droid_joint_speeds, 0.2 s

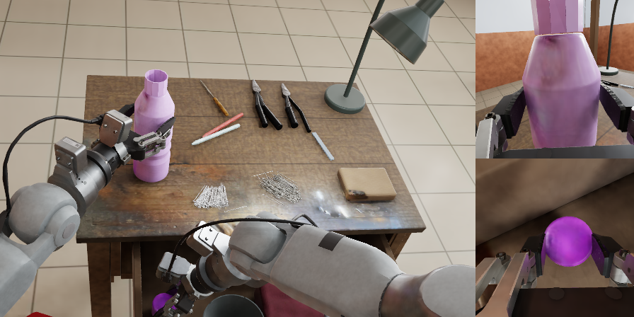R joints 28 77 -92 67 73 -24 -31, 540 108 -122, 4 46 -89, 99 -10 -1, 44. L joints 29 -56 -2 -85 -43 9 -2, 767 199 151, 95 -30 -1, -30 -95 0, 69. Camera -3 1 817, 72 3 -69, 18 -97 15

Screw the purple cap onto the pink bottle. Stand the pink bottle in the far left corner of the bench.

[0.34, -0.11, 0.11, 0.24, 0.10, -0.21, -0.09, 1.00, -0.04, 0.12, -0.02, -0.19, -0.04, 0.14, 0.07, 0.71]
